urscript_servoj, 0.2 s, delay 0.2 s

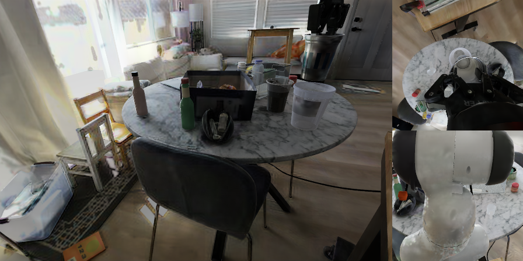R joints -4 -24 -13 -146 -6 123 7, 389 -119 264, -1 0 -100, 35 94 0, 59. Camera 271 570 332, 58 -65 -49, -76 -64 -4
servoj([-0.0681, -0.4179, -0.2227, -2.5496, -0.0990, 2.1509, 0.1200])
rq_move(86)

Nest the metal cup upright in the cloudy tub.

servoj([-0.0665, -0.4429, -0.2295, -2.5665, -0.1142, 2.1481, 0.1158])
rq_move(53)
